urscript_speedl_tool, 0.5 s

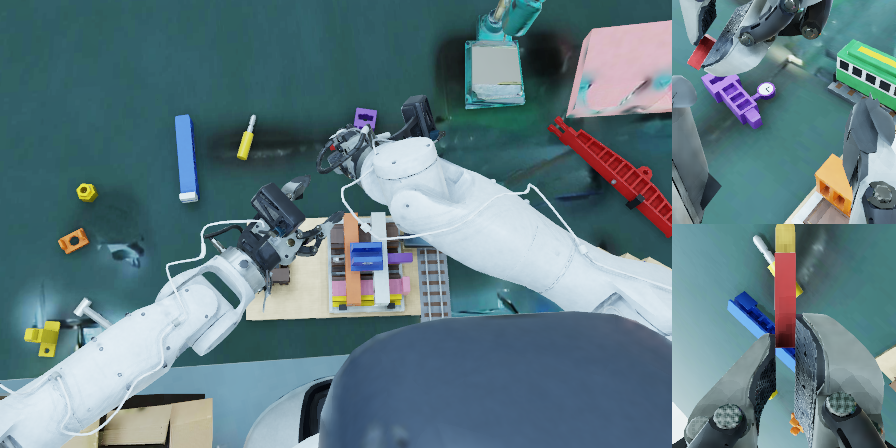R 8 863 359, -34 77 54, 36 64 -68, 8. L -22 846 266, 69 16 71, 70 10 -70, 59. Camera 1050, 0 97 26, 100 0 0

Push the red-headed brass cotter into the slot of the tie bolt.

speedl(in_tool([-0.005, -0.001, -0.054, 0.09, -0.15, 0.71]), a=5) # right
rq_move(255) # right
speedl(in_tool([0.000, 0.000, 0.001, 0.00, 0.00, 0.00]), a=5) # left
rq_move(129) # left
